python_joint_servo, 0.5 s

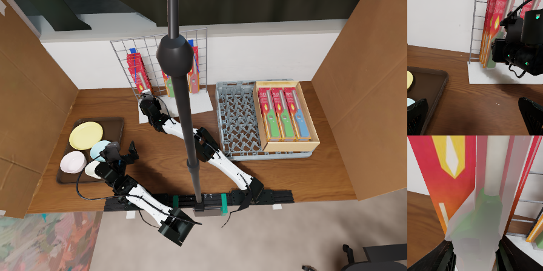R joints 52 161 144 5 32 6, 531 267 156, 93 31 -18, 32 -95 2, 36. L joints 53 20 8 -1 50 2, 223 337 200, 99 6 -13, 7 -99 12, 91. Camera -186 -19 976, 49 -1 -87, -4 -100 -1
right.servo_j([0.916, 2.818, 2.518, 0.087, 0.563, 0.097])
right.gripper.move(0.036)
left.servo_j([0.923, 0.341, 0.139, -0.021, 0.879, 0.032])
left.gripper.move(0.091)

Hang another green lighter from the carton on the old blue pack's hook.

right.servo_j([0.916, 2.817, 2.519, 0.084, 0.563, 0.097])
right.gripper.move(0.050)
